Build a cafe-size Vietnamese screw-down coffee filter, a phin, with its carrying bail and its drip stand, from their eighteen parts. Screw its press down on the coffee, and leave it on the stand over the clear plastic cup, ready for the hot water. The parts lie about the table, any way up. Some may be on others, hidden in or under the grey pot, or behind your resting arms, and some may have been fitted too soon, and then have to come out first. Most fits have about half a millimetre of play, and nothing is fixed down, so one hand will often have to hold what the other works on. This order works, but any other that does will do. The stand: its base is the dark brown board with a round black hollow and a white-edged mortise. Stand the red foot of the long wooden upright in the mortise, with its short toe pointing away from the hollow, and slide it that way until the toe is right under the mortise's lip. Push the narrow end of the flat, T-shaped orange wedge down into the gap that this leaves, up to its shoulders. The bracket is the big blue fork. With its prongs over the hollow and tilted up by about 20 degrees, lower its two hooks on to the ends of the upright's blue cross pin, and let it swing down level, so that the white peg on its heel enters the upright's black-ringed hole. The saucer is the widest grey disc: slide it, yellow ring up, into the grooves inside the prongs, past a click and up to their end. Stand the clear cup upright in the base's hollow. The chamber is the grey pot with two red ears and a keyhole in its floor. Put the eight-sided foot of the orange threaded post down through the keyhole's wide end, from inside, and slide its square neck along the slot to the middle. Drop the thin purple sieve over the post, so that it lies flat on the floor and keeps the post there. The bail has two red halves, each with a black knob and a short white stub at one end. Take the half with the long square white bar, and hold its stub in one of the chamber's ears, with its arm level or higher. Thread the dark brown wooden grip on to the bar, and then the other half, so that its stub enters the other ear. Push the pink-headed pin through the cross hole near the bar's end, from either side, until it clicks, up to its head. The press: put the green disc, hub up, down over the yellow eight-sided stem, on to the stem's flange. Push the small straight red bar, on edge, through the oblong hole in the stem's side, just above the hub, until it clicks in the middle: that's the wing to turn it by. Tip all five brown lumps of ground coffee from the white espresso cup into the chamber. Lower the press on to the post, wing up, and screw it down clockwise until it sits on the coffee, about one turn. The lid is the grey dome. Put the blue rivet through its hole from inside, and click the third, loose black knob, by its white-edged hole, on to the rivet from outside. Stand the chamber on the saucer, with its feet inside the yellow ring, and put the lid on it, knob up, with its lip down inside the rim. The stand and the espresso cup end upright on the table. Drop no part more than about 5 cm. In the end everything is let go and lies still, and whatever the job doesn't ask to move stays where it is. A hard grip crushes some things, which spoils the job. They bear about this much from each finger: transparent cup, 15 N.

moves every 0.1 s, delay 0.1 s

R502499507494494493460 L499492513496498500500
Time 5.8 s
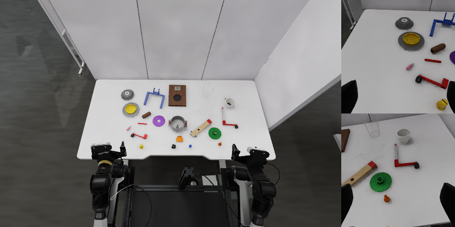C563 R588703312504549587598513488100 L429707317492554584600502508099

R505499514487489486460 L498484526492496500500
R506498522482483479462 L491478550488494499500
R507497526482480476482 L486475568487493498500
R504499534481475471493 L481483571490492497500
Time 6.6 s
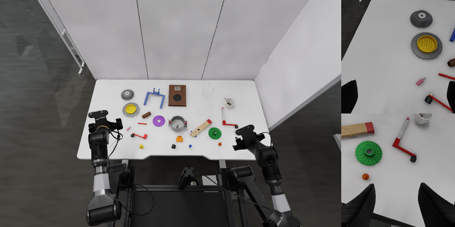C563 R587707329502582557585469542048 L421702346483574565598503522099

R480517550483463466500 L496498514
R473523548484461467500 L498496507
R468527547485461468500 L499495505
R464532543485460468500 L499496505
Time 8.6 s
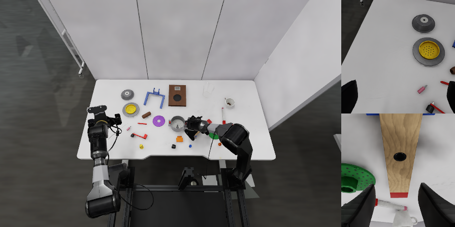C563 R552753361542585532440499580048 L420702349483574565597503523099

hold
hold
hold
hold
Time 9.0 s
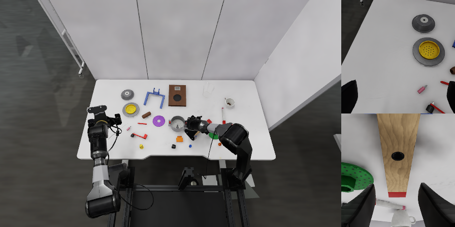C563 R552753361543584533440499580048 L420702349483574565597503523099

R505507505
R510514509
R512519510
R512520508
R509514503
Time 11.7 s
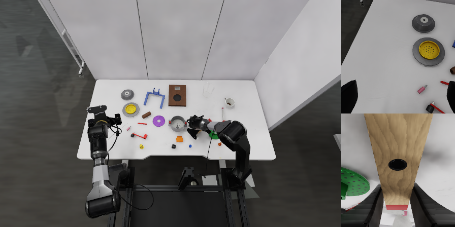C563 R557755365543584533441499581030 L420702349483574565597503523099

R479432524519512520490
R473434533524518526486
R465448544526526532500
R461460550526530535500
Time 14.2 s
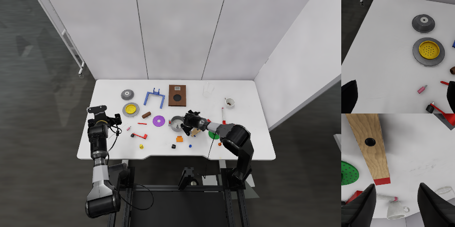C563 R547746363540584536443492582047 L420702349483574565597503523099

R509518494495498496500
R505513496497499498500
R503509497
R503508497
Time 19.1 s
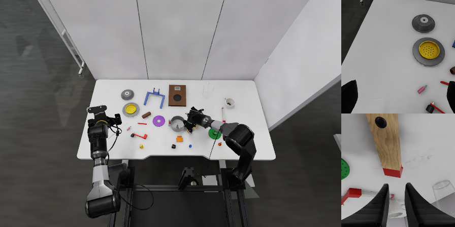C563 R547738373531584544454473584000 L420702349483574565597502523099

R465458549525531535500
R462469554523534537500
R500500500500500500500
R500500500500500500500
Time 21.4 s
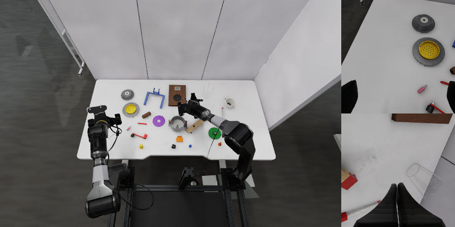C563 R538729385521581554487447584010 L420702349483574565597502523099

R515533481479482487537
R521544474473478484517
R523549470470476484505
R521548469470475486500
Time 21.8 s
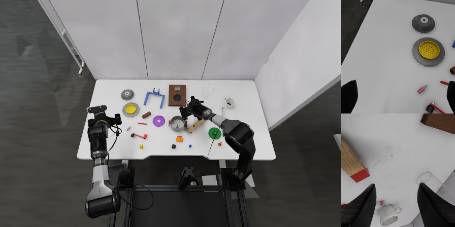C563 R543738379522589539463470588047 L420702349483574565597502523099

R519542471474478489500
R517537474477481492500
R513532482484488495500
R510528490490493497500
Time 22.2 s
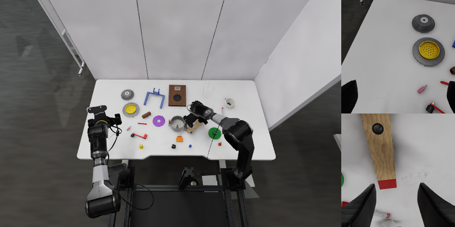C563 R548748372523595522443495582047 L420702349483574565597502523099

R507520494494497498500
R504514496497498499500
R503510496
R502509496
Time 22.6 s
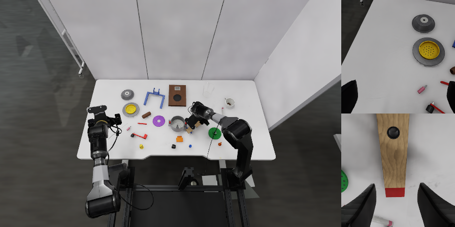C563 R549751371524595520441498581047 L420702349483574565597502523099

R503508496
R503507496
R502507497
R501505498
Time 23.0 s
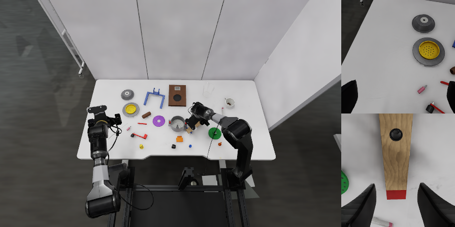C563 R550752370524595519441499580047 L420702349483574565597502523099

R501503499
hold
hold
hold
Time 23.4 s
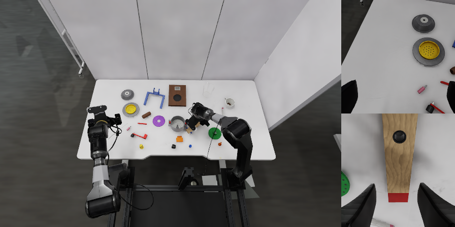C563 R550753370525595518440500580047 L420702349483574565597502523099

hold
R501508502
R503517505500501500500
R505521506
R506522506
R504513505
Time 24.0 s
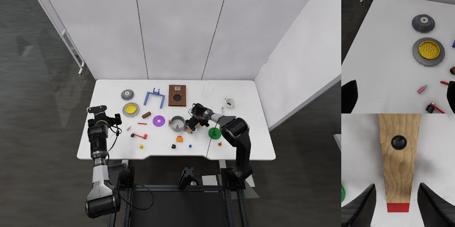C563 R551759371524596517441501581047 L420702349483574565597502523099

R503506504
R502500503
R502499502
R502499502
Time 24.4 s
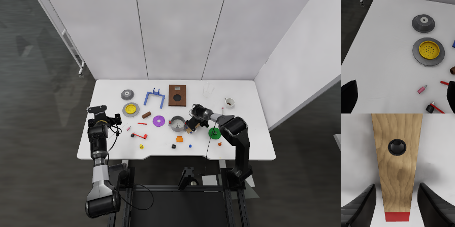C563 R551761371523596517441500581047 L420702349483574565597502523099

R502499502
R501499502
hold
R500499500500500500460
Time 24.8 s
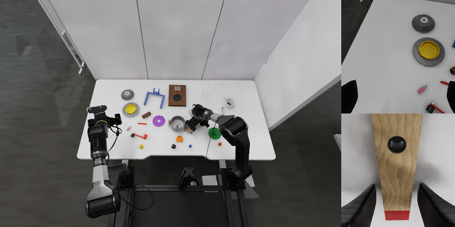C563 R551761372524595518441500581047 L420702349483574565597502523099

R500500500500500500460
R500500500500500500467
R500500500500500500470
R500500500500500500470
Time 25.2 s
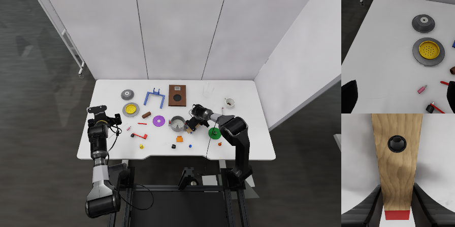C563 R551761372524595518441500581030 L420702349483574565597502523099

R500500500500500500470
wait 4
R502494500
R505488499
R507483499
R507479499
R505484499
R502489498
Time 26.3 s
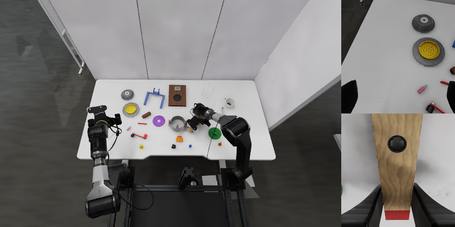C563 R553757372525595519440500580030 L420702349483574565597502523099

R500493498
R499494499
R499494499
R499494499
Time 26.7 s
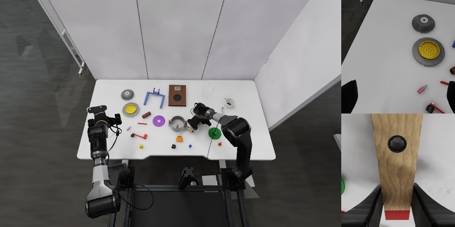C563 R554757372525595518440500580030 L420702349483574565597502523099

R499495499
R499496500
R500498501
hold
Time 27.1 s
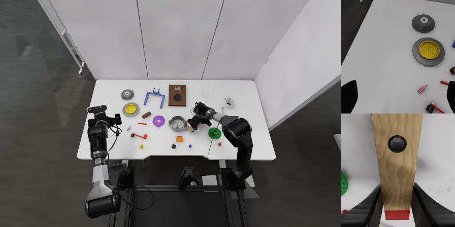C563 R554756371525595518441500581030 L420702349483574565597502523099

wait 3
R498486500
R496472499501500501490
R479456504506501512490
R463447508510502522490
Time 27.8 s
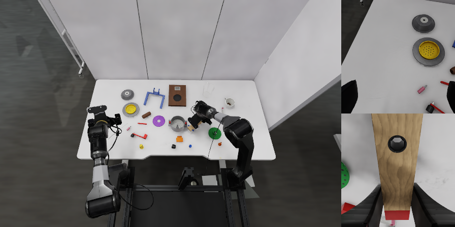C563 R552748372522596520442497581030 L420702349483574565597502523099

R443455515512504531490
R429465520512505536490
R420475526511507539490
R417478529509509540490
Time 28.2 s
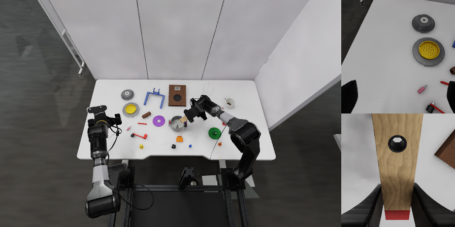C563 R534735378490594532453467582030 L420702349483574565597502523099

R418479535507512541490
R421480538506514542490
R427478544506518543490
R431475549506521544490
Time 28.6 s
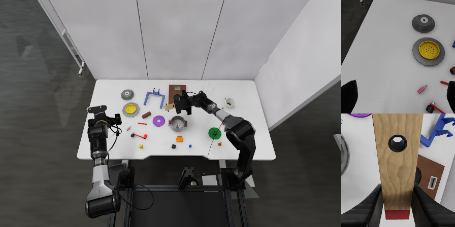C563 R509728391457579543485446583030 L420702349483574565597502523099

R442473556505526545490
R452474560504530546490
R470479563503534544490
R484485565502537543490
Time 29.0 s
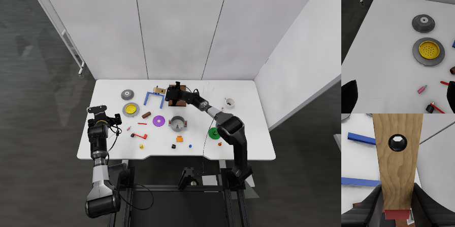C563 R493721409441551563536447576030 L420702349483574565597502523099

R502496562500540540490
R515505559499542538490
R530521551496545534490
R540533544494546531490
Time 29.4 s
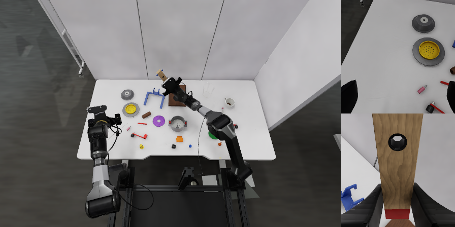C563 R495722429459529586583472548030 L420702349483574565597502523099

R544544531493543525490
R544550520492540521490
R535547510493531515490
R525541504494523510490
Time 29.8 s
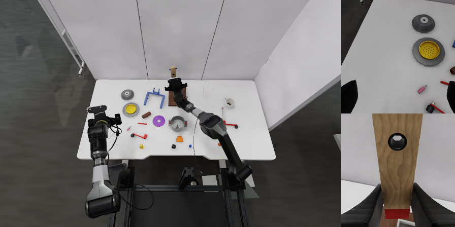C563 R510737438494531595600497507030 L420702349483574565597502523099

R515531502497513505490
R508524502499507502490
R503515501
R502508501
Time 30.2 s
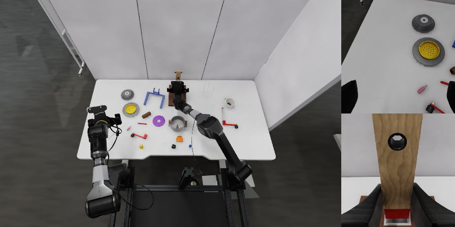C563 R513745439502534594600503497030 L420702349483574565597502523099

R502503500
hold
hold
hold
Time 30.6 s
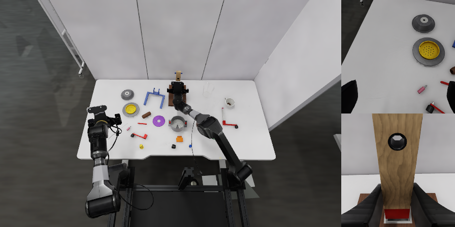C563 R513746439502534594600503496030 L420702349483574565597502523099

hold
hold
hold
R498500499
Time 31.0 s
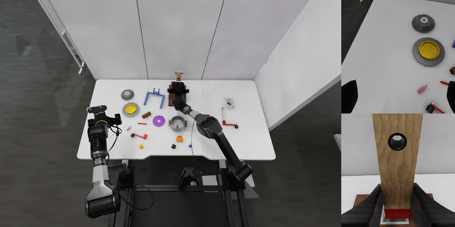C563 R514746439504533594600502495030 L420702349483574565597502523099

R498500499
hold
hold
hold
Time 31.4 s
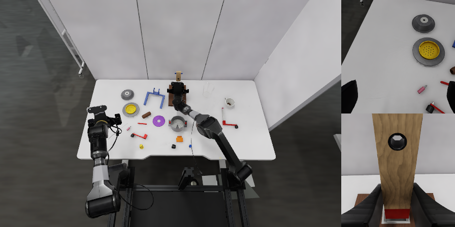C563 R514746438504533594600502495030 L420702349483574565597502523099

hold
R499502500499499500490
R498505500
R498505500
R498504500
R498503499
R498501500
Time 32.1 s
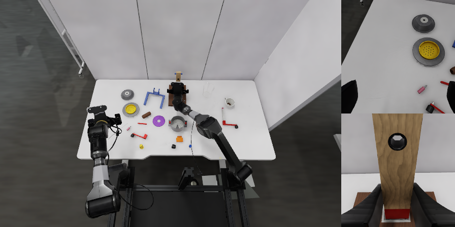C563 R514747438504533594600501495030 L420702349483574565597502523099

hold
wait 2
R499501499
hold
hold
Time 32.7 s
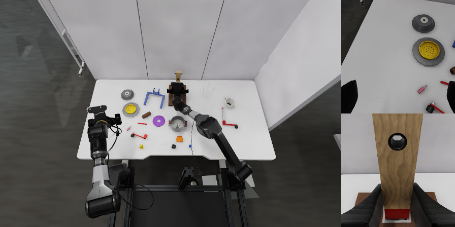C563 R513747439503533594600502496030 L420702349483574565597502523099

hold
hold
hold
hold
R500500499499500500490
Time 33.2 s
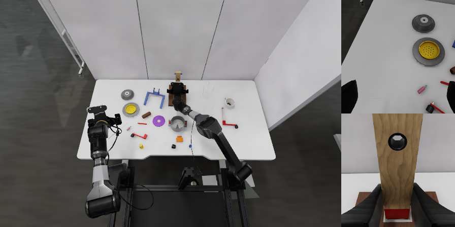C563 R513747438503534594600502496030 L420702349483574565597502523099

R500501500
R500502500
R500502500
R500503500
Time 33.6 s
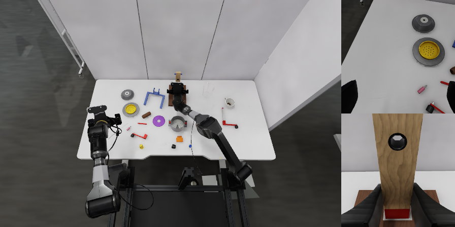C563 R513748438503534594600502496030 L420702349483574565597502523099

R501504503
R503504505
R502506503502500500490
R500507501504500500490
R499508500504500500490
R502510500504501499490
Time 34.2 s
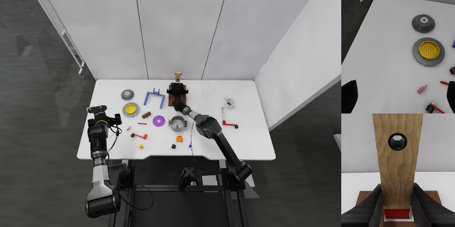C563 R512748439502532595600503497030 L420702349483574565597502523099

R503512499503501498490
R503514498503501498490
R503517498503501498490
R503516498
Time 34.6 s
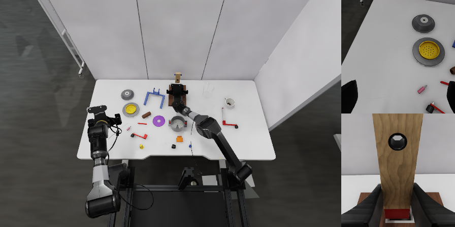C563 R512748439502527596600503497030 L420702349483574565597502523099

R503515499
R503514499
R503512499
R503512499
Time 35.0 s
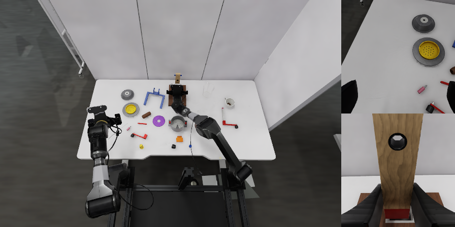C563 R512748438502526597600503497030 L420702349483574565597502523099

R503512499
R503512499
R503512499
R503512499
R503511499
R502510499
R502510499
